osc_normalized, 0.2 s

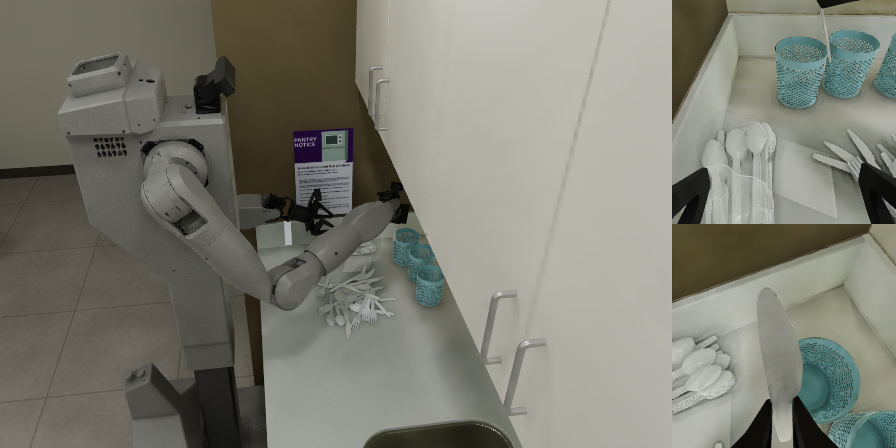R 664 176 207, 31 65 -69, 90 -43 0, 12. L 449 233 171, 93 -2 -37, -2 -100 1, 89. Camera 201 -1470 1340, 13 82 -56, 99 -15 0

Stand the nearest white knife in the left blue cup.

[0.025, 0.020, 0.022, 0.004, -0.009, 0.005, 0.87, 0.000, 0.000, 0.000, 0.000, 0.000, 0.000, -0.98]
